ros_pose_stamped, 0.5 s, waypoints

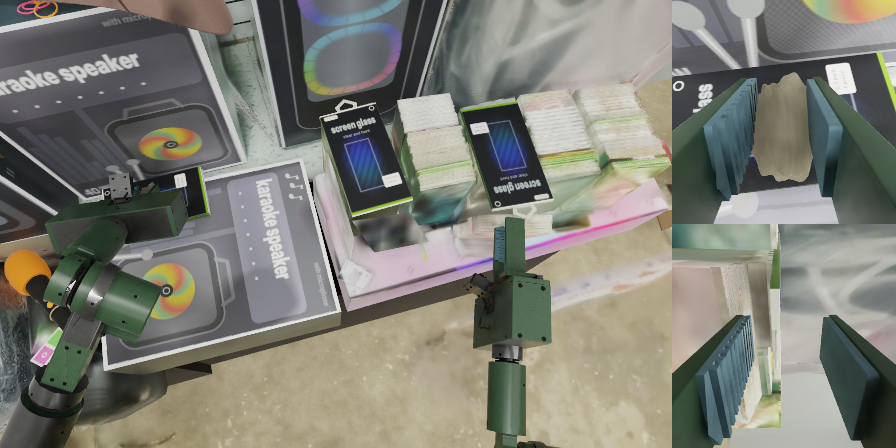R 664 -393 127, 92 -38 2, -2 1 100, 35. L 884 96 55, 66 -7 -75, -10 -99 0, 24. Base. Camera 526 -115 713, 33 -9 -94, -26 -97 0
right_pose: {position: {x: 0.6635, y: -0.3931, z: 0.1271}, orientation: {x: 0.583, y: 0.389, z: 0.395, w: 0.594}}
right_gripper: {position: 0.0352}
left_pose: {position: {x: 0.8841, y: 0.0964, z: 0.0550}, orientation: {x: 0.933, y: -0.048, z: 0.355, w: 0.017}}
left_gripper: {position: 0.0245}
base: {forward: 0.0000, left: 0.0000, turn_left: 0.000}

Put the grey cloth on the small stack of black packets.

right_pose: {position: {x: 0.6635, y: -0.3928, z: 0.1245}, orientation: {x: 0.586, y: 0.391, z: 0.391, w: 0.592}}
right_gripper: {position: 0.0360}
left_pose: {position: {x: 0.8860, y: 0.0947, z: 0.0463}, orientation: {x: 0.932, y: -0.048, z: 0.360, w: 0.021}}
left_gripper: {position: 0.0183}
base: {forward: -0.0001, left: -0.0002, turn_left: 0.001}
